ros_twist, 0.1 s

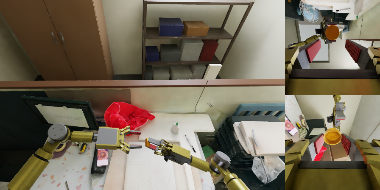R 378 -37 313, 29 94 19, 2 -21 98, 45. L 377 14 347, 8 -98 -21, 100 8 -1, 63. Base. Camera 67 4 982, 70 0 -72, 2 -100 2

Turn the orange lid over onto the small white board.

right_twist: {linear: {x: 0.001, y: -0.010, z: 0.012}, angular: {x: 0.00, y: 0.00, z: 0.00}}
right_gripper: {position: 0.040}
left_twist: {linear: {x: 0.000, y: 0.009, z: 0.007}, angular: {x: 0.00, y: 0.00, z: 0.00}}
left_gripper: {position: 0.063}
cmd_vel: {linear: {x: 0.000, y: 0.000}, angular: {z: 0.00}}
